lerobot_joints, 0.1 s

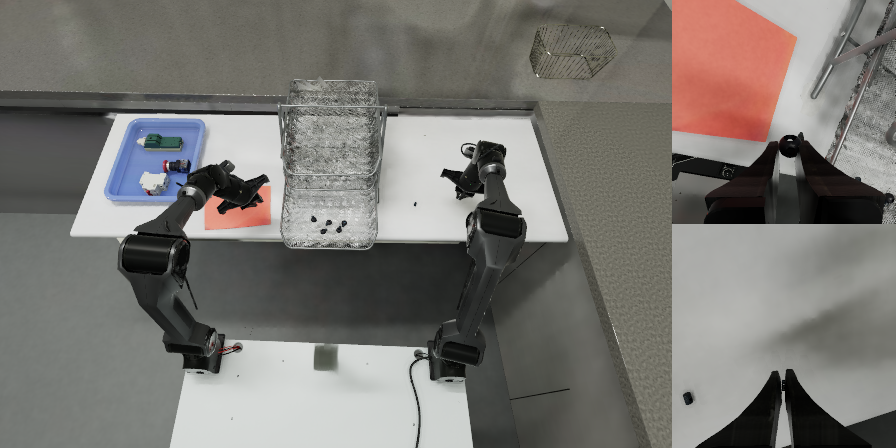R joints -11 124 -100 3 65 11, 449 -381 60, 10 1 -99, -41 -91 -5, 2. L joints -4 100 -65 -27 43 -16, 385 204 105, 32 -31 -90, 41 -81 43, 14. Camera -161 -27 978, 48 1 -88, 3 -100 0
{"right_j1.pos": -11.3, "right_j2.pos": 124.0, "right_j3.pos": -99.7, "right_j4.pos": 3.2, "right_j5.pos": 64.8, "right_j6.pos": 11.4, "right_grip.pos": 2, "left_j1.pos": -3.7, "left_j2.pos": 100.3, "left_j3.pos": -65.5, "left_j4.pos": -27.0, "left_j5.pos": 42.8, "left_j6.pos": -15.5, "left_grip.pos": 14}

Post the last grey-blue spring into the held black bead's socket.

{"right_j1.pos": -9.0, "right_j2.pos": 113.3, "right_j3.pos": -86.7, "right_j4.pos": 9.4, "right_j5.pos": 58.2, "right_j6.pos": -0.9, "right_grip.pos": 0, "left_j1.pos": -7.6, "left_j2.pos": 91.2, "left_j3.pos": -56.1, "left_j4.pos": -36.3, "left_j5.pos": 29.7, "left_j6.pos": 16.8, "left_grip.pos": 0}
